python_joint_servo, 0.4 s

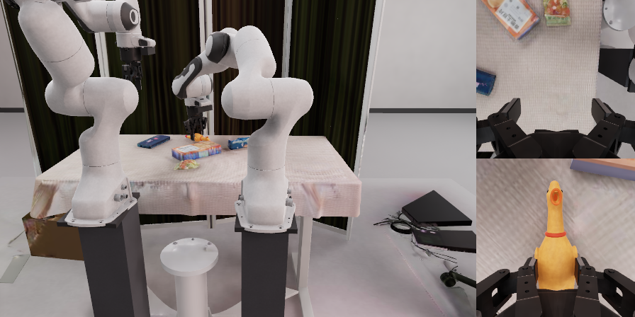R joints 16 56 16 -71 -17 124 119, 665 81 32, -2 -3 -100, -77 63 0, 39. L joints 0 -42 -1 -154 0 113 45, 327 245 307, 1 1 -100, -100 0 -1, 85. Camera -959 -228 510, 94 6 -34, 6 -100 0
right.servo_j([0.272, 0.986, 0.274, -1.245, -0.299, 2.155, 2.078])
right.gripper.move(0.039)
left.servo_j([0.002, -0.726, -0.016, -2.686, -0.007, 1.965, 0.779])
left.gripper.move(0.085)

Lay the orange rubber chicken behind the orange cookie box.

right.servo_j([0.274, 1.017, 0.282, -1.217, -0.291, 2.189, 2.075])
right.gripper.move(0.000)
